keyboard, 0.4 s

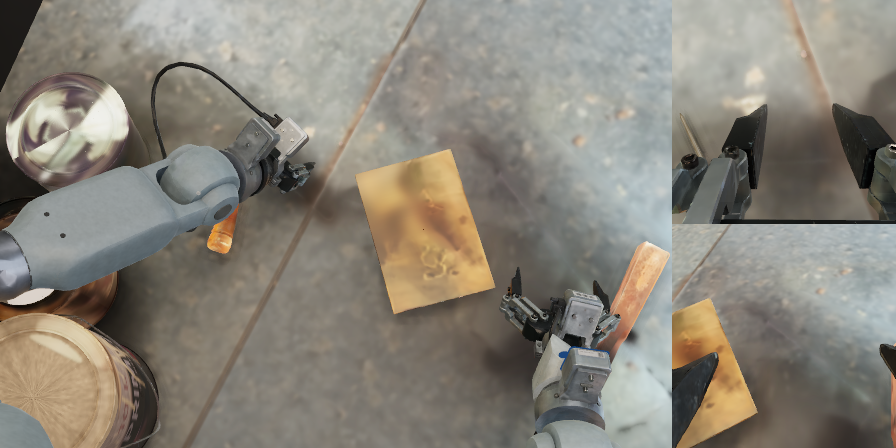R 291 1091 211, 14 57 81, 98 1 -18, 101. L -54 1245 430, 39 82 42, 70 2 -71, 43. Camera 1329, 0 97 25, 100 0 0

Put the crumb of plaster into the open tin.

L> d20 f15 w10 q3 l1
